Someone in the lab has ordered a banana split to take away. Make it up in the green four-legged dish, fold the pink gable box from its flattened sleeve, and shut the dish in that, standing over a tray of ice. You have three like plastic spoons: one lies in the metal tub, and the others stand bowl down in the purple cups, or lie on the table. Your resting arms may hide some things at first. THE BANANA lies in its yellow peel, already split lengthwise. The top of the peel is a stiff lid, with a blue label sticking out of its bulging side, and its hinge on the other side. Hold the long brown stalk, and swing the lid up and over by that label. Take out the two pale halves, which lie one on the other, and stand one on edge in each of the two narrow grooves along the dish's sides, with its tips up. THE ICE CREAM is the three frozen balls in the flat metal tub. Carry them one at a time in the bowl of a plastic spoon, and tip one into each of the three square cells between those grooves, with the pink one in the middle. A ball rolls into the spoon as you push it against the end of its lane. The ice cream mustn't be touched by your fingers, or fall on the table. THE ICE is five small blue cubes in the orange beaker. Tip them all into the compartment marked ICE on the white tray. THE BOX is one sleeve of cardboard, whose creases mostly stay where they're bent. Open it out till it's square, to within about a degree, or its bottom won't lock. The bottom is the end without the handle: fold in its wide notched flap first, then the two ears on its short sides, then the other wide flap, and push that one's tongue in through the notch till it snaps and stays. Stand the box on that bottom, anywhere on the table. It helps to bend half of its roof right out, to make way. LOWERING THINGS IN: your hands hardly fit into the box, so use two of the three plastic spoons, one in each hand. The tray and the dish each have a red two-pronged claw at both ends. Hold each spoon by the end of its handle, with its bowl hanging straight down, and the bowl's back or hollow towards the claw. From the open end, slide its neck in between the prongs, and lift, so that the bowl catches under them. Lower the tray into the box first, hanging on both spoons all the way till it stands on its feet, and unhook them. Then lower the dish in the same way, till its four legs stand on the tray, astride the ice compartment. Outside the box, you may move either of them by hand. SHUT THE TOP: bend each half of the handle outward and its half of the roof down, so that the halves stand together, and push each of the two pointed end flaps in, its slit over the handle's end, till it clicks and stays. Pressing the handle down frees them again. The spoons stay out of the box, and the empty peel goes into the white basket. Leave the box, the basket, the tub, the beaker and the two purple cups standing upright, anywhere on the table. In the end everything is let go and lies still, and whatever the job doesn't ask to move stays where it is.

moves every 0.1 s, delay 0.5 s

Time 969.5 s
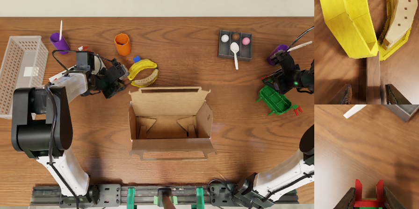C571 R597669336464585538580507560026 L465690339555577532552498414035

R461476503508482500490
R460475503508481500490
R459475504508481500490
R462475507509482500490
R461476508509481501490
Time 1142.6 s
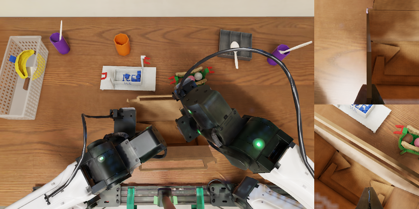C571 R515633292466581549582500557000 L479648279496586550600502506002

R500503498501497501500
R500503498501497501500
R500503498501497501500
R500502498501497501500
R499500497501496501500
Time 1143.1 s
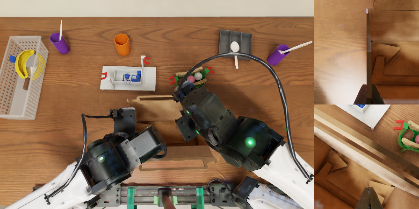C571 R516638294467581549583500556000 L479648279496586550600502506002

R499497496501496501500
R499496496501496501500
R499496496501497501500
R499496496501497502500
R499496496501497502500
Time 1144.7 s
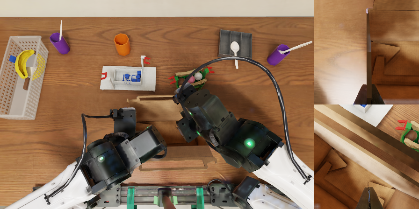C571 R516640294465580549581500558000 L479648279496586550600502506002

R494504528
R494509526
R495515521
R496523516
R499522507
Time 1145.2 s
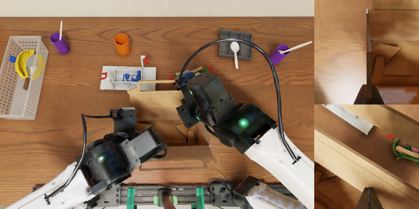C571 R517641303466581548582501557000 L479648279496586550600502506002

R500518502497500497500
R500504514497504498500
R499495527498508498500
R499492528499508499500
R498489534500510500500
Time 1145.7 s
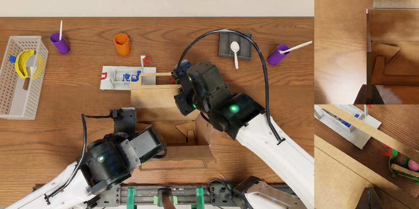C571 R515645313464578551582501558000 L479648279496586550600502506002

R499488539500512500500
R499490535501511500500
R500503524501508500500
R500513516501505500500
R500519512497504498500
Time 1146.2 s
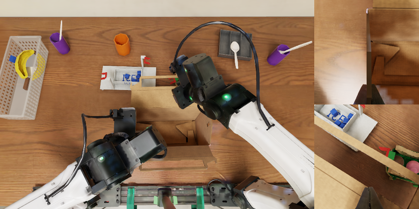C571 R515647318467580549584501555000 L479648279496586550600502506002

R503527505491504495500
R503528501485504492500
R501520503483503491500
R498510506484503492500
R497507506485503492500
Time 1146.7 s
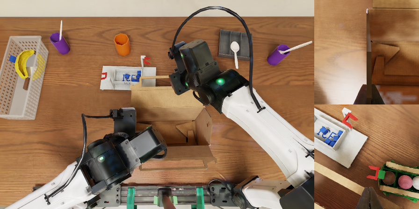C571 R514646328469579553587501549000 L479648279496586550600502506002

R497507504484503492500
R497509503484503492500
R496509503485503492500
R496509502486503493500
R495507502489503495500
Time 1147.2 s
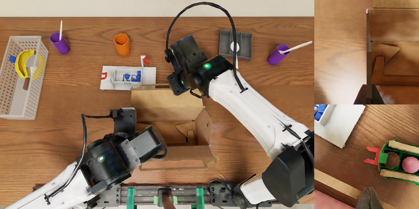C571 R516656326482593533588500548000 L479648279496587550600502506002

R495507501491502496500
R495507499490502495500
R494508498489502495500
R494508500492502496500
R494506501496502498500
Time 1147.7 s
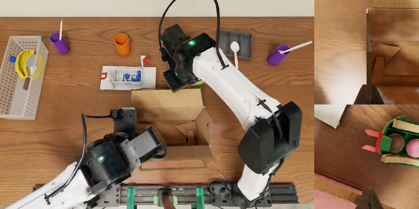C571 R517659324496599510588499548000 L479648279496587550600502506002

R494503502
R495502502
R495503502
R496504501
R497503500
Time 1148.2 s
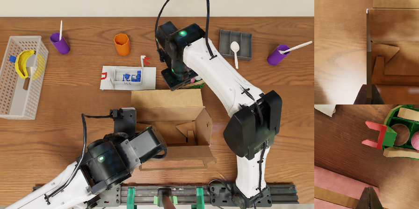C571 R517661323503600497588499547000 L479648279496587550600502506002

R497501500
R497500500
R498500499
hold
hold
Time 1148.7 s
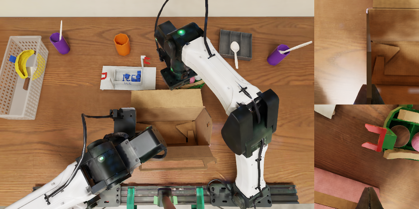C571 R516662324503600496589499546000 L479648279496587550600502506002

R500480508503496503500
R500458517506492506500
R499441513511488510500
R501437502513485511500
R506452480511486509500
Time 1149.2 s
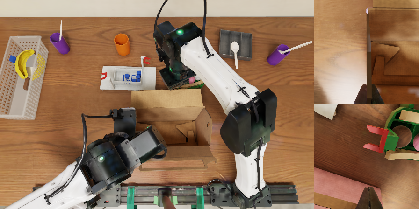C571 R516662324503600496589499545000 L479648279495587550600502506002

R505457468512487510500
R507466458511488509500
R506478454509488508500
R504488452508488507500
R505491452507489506500
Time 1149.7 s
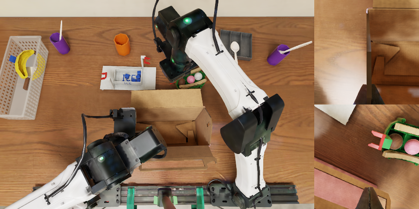C571 R514648326496600502584502553000 L479648279495587550600502506002

R504492466505492504500
R504492467506493505500
R504495465507492505500
R506494455507491505500
R504492468506493505500
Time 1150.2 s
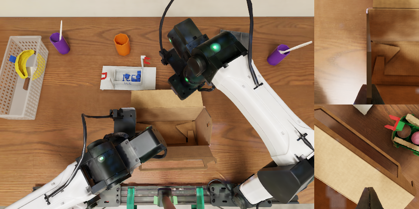C571 R516638310483598514577504564000 L479648279495587550600502506002

R504493468506494505500
R504498465506493505500
R506498456506492505500
R506495470506495505500
R505502472506496505500
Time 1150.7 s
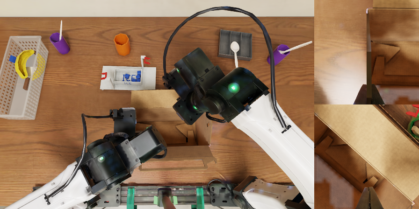C571 R517635294474595520569503572000 L479648279495587550600502506002

R504511469506496505500
R507515462506496504500
R507509474506498503500
R507507483505502502500
R506508487503503500500
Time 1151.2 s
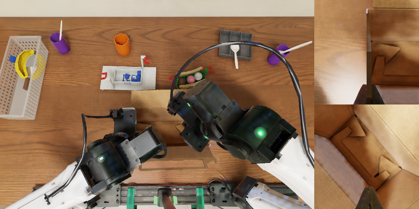C571 R517634281466591523561503579000 L479648279495587550600502506002

R507511485502504499500
R508511487502504499500
R508509492502505499500
R508510495502504499500
R507511496502504499500
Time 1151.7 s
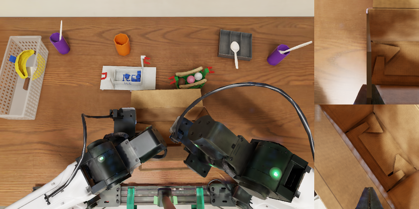C571 R517637267459588524554502584000 L479648279495587550600502506002

R507511495502503499500
R506510496502503500500
R506508498502503500500
R505509498502503500500
R505510498
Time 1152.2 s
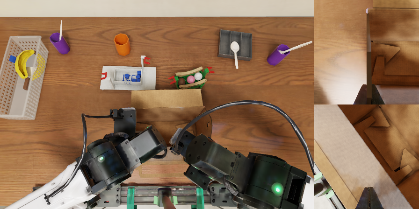C571 R517639262459588525555502584000 L479648279495587550600502506002

R505510498
R505507500
R505505502
R505505503
R505505503
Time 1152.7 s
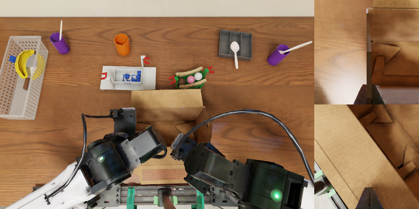C571 R518642260460588526556501583000 L479648279495587550600502506002

R505504503
R504503503
R502502502
R501501502
hold
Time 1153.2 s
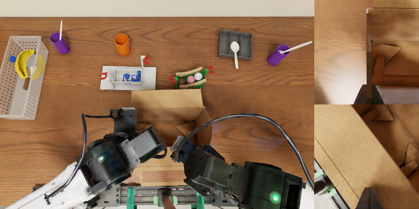C571 R518643259460588526556501583000 L479648279495587550600502506002

hold
hold
R500486507 L500500500500500499528
R500473513 L500500500500500499528
R498469512 L500499501501499500517
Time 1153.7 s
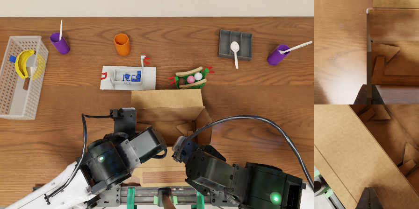C571 R519644259460588528557500582000 L479648279495587550600502506002

R500457511500498504500 L499484499
R508451510499498503500 L498469497
R515462517500501506514 L503458499503499498500
R520478521501502508506 L509454502506499495500
R526495520500502507500 L507459502505499496500
R516498510500498505500 L506470503505499497500
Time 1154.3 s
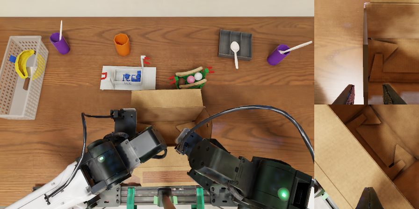C571 R521637264463588530561499579000 L478649278495588547600503506029

R514503510499497504506 L494472509505499497500
R518504514499498505506 L481473514505499499500
R524505520499501506500 L471469517505499499500
R513502511500496506500 L478472513505501499500
R511502511500495506506 L482481520505502500500
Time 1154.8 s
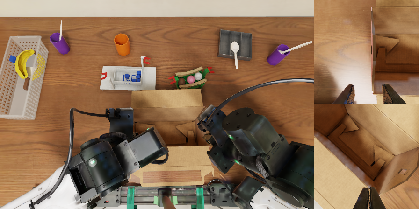C571 R532629274463586536572502570003 L478637275494589546600503506029

R515503515500497507506 L484491530504502502500
R522504521501500507500 L481495539504501504500
R512503515501497506500 L486497528502503505500
R511503516501497507506 L486501528501503506505
R516502519501499507506 L485502533502502506505
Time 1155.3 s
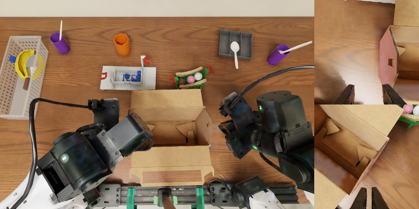C571 R542631281463585538578506562008 L470631279492588547599504510029

R522503524501501508500 L480504539502501507500
R513500517502499507500 L484504528501502506500
R513499519503499507506 L484505527501502506500
R517498521504501507506 L482505531501501506500
R524499527503503507500 L478507538501499507500
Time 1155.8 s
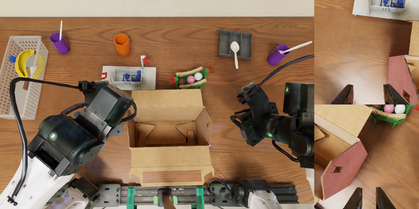C571 R554633290463583542584510554017 L463631293487586549599507514033

R516497520503501506500 L483505528500500506500
R517493522504501506506 L483502529501501506505
R521490527506502506506 L482499534503500506505
R527492532506504507500 L478500541503499506500
R518492524505502506500 L483496532503499505500
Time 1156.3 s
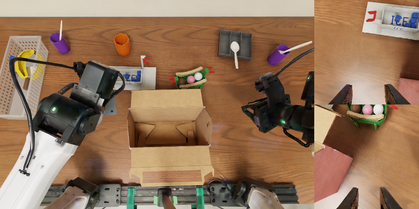C571 R564637298462582544587516546023 L456634304481585550598512517033

R518491524505503506506 L482491535505499506500
R522489528506504506506 L480488540507499506500
R529492533505506507500 L476490546506497507500
R520493525504504506500 L479491534505498507500
R520492525504505506505 L479490535505498507505
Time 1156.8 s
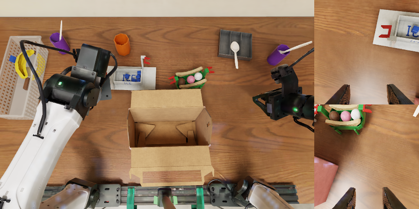C571 R575640306462580546590522537028 L449640316474585546596519518038

R523491527505506507505 L477489539506497507505
R530492532505508508500 L473490546506496508500
R521494524503506507500 L477491535505497507500
R521493525503506507506 L477490535505497508500
R525492528504507507506 L475488540506497508500
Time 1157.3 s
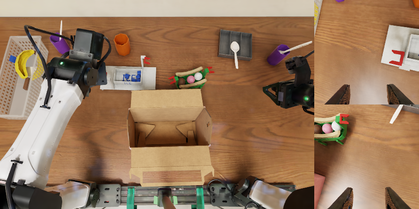C571 R585642315463578550592525530034 L444643328470583546595524520039

R532494533504509508500 L472490547507496509500
R523495524503506507500 L476492535505497507500
R522495525503506507500 L476492534504497508500
R526493528504507507500 L474489539505496508500
R532495533504509508500 L470490545506495509500
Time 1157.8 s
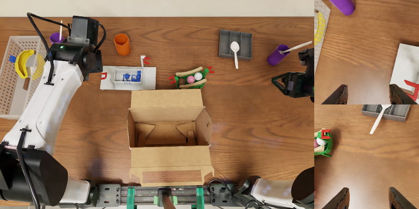C571 R596643325465576555594529519042 L437645342463580547593529524042

R524496524503507507500 L475492534505496507500
R523496524503507508500 L475492534505496508500
R526495527504507507500 L474490538506496508500
R533496532504508508500 L470491545506496509500
R524498524503506507500 L473493533504496508500
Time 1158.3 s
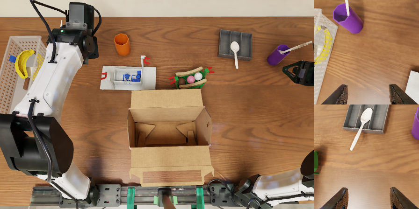C571 R607645333468574559594533510042 L430648354457578546590534526042

R524498524503507507500 L475493529504496507500
R527496527503507507500 L477490528504496507500
R532497530503508507500 L477490529504496507500
R525500522502507507500 L479493521503497506500
R520501518502506507500 L481494516502497506500
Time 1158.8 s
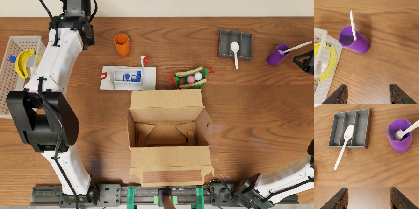C571 R619647343471573562592539498042 L423651368451574546587539530042

R518498517502505507500 L482492514502497505500
R517497517502504506500 L483490514503497505500
R515499514502504506500 L484492512503497505500
R512500511502503505500 L484493510502497505500
R510499510502502504500 L486492507502497504500
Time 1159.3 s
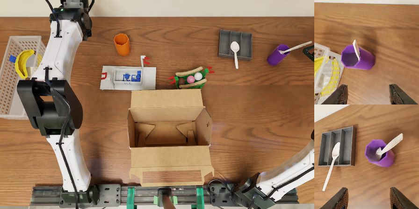C571 R629649352474571566590543489042 L418652377447571547585542533042

R509499509502502504500 L487492505502498504500
R509499508502501504500 L488491504502498503500
R509500508501501504500 L488491504502498503500
R509500508502501504500 L488491504503498503500
R507500507502501503500 L489491504502498503500
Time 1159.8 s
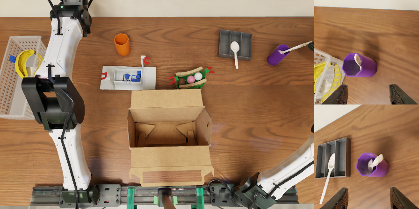C571 R634649357476570567588546484042 L417652380445569547584544534042

R504500504502500503500 L491493503502498503500
R503499504502500502500 L494494503502498502500
R503498503 L498498501
R503498503
R503499503
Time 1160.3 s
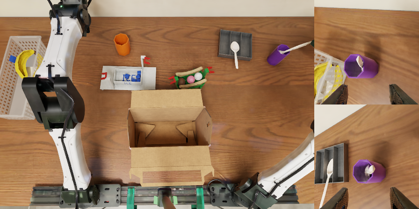C571 R637649359477569568586547481042 L416651381444569546583544534042

R502499503
hold
hold
hold
hold
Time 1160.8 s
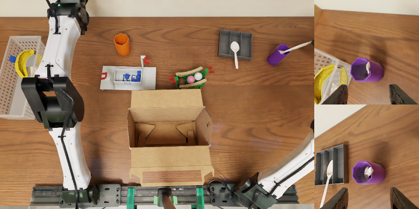C571 R638649360477569568586548481042 L414650381442567546581546536042

hold
hold
hold
R498507503 L496506504502501500500
R497513507502501499500 L491511508503502500500
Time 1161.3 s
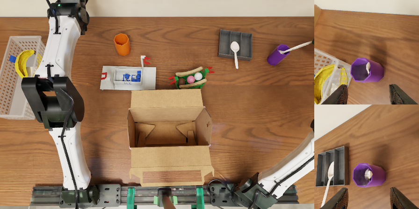C571 R638649361476568569585549482042 L414650381442567546581546536042

R495518510 L488519506
R490522506498501502500 L488527501496502500500
R490514507 L491527501495503500500
R490510506 L497525499494503499500
R491513505 L499524499494503499500
R492516505497500501500 L499521500495503499500
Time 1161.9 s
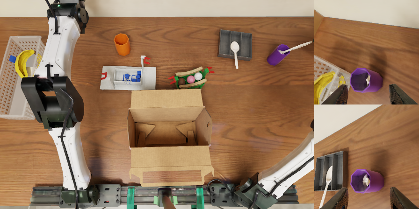C571 R640651362477566572586548482042 L411648385441562551581544540042

R493517506 L497519501496502499500
R493516506 L497516501497502499500
R493514506 L496513502498502498500
R494512507 L497510503498502498500
R495510505 L498508503499502499500
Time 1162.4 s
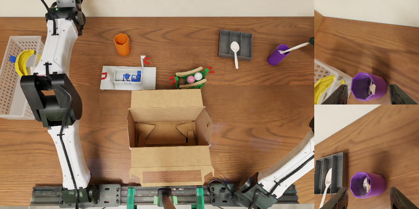C571 R639652365477565573585549483042 L408653386441563551580545539042

R496509504 L500506502
R497507503 L501503501
R497506503 L501503500499502499500
R497506503 L502504500498502499500
R497506503 L502504500498502499500
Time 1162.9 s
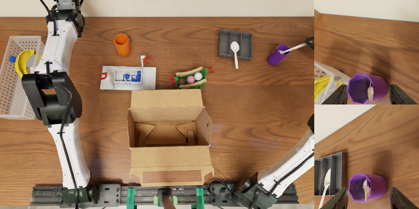C571 R637655366476565572584551482042 L407657387441564549581545538042

R497505502 L501503500
R498505500 L501503500
R499505499
R500504498
R499504498
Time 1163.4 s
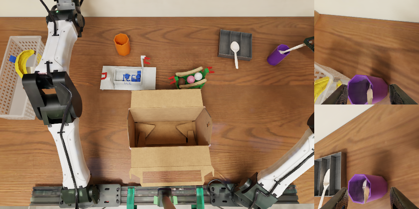C571 R637656367477566572585550482042 L406657387441564550581545537042

R499503498
R499502499 L500498500
hold
hold
hold
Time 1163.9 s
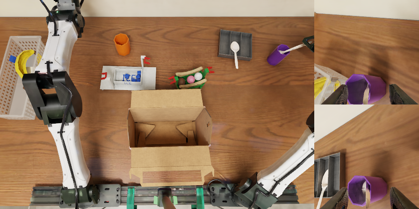C571 R637657367477566571585549482042 L407658387442565550582545536042

R500499500500500500460 L500499500501500500460
R500499500500500500460 L499499500501500500460
R500499500500500500482 L499499499500500500482
hold
hold
hold
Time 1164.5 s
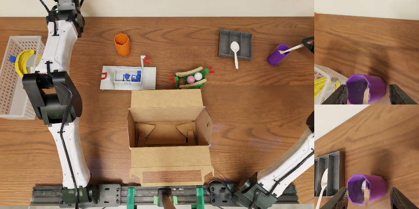C571 R637657367477567571585549481031 L407658387442565550582545536030

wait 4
R504489495505500498498 L503488494505500501497
R507478489509500496498 L505476489510500503497
R505468484512500494498 L508466482513500504497
R504457481514500493498 L510455480515500505497
R502446482515500493498 L511448480517500506497
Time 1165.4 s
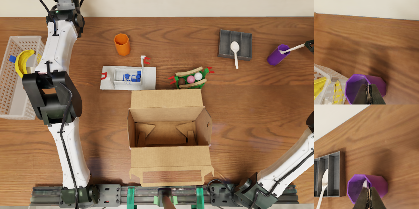C571 R636657367477567571585550481003 L407658387442565550582545536004

R498438484516499493498 L510446480517499507497
R495436487515498494498 L512449483514499507497
R494439489513498495498 L513452485510500506497
R495442491510498497498 L512453490506500504497
R496443493507499498498 L510451493504500503497
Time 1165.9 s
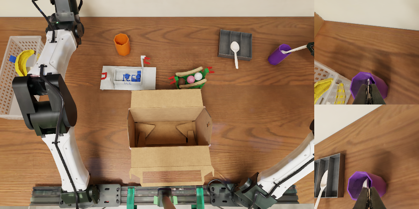C571 R638654363481560578587547485003 L406650383440553560580541544004

R484446494505498497498 L514460489502503500497
R474443497506496494498 L519462487503505497497
R465446497506495493498 L523466484503507495497
R458448498505495491498 L526473483502509493497
R455454497504495491498 L528485482500510491497
